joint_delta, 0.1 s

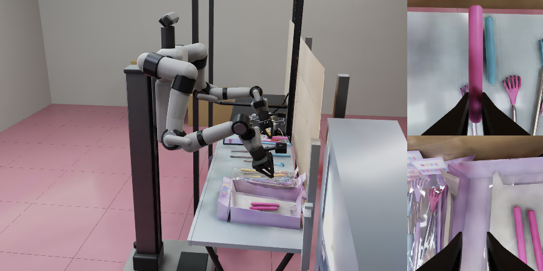R joints 13 17 22 -129 34 86 0, 478 -289 140, 51 14 -85, -9 -97 -21, 25. L joints -1 34 1 -106 49 75 4, 503 267 92, 34 -22 -92, -9 -98 20, 13. Torso joints 685. Base. Camera 372 -1763 828, -10 93 -34, 99 11 0

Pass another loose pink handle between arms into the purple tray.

R494471500503514507492501 L530468519468509508500495 B500500500
